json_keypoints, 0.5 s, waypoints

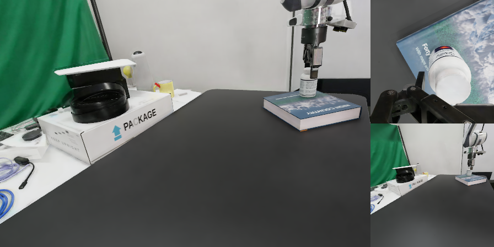R 413 -482 120, -1 3 -100, -33 95 3, 90. Camera 316 429 354, 55 -73 -40, -83 -55 -13
{"arm": {"points": [414.2, -485.5, 240.0, 430.9, -534.2, 118.5, 395.1, -430.4, 121.6]}}

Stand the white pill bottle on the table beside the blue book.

{"arm": {"points": [415.7, -489.3, 223.8, 424.9, -515.8, 103.7, 406.2, -462.2, 103.8]}}
